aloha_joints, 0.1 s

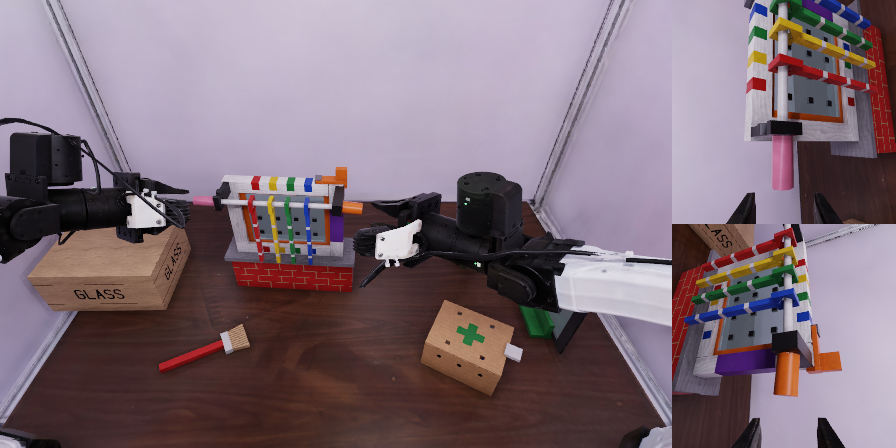R joints 44 81 54 15 -3 -77, 325 -76 281, 67 72 -19, 30 -2 95, 35. L joints -11 69 61 -21 29 86, 347 250 290, 66 -63 -42, -51 4 -86, 36. Camera -158 -20 663, 77 2 -64, 2 -100 -1
[-0.192, 1.204, 1.064, -0.363, 0.513, 1.507, 0.38, 0.767, 1.406, 0.945, 0.259, -0.058, -1.342, 0.38]

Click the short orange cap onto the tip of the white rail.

[-0.199, 1.192, 1.050, -0.363, 0.474, 1.444, 0.39, 0.764, 1.391, 0.935, 0.230, -0.040, -1.282, 0.38]
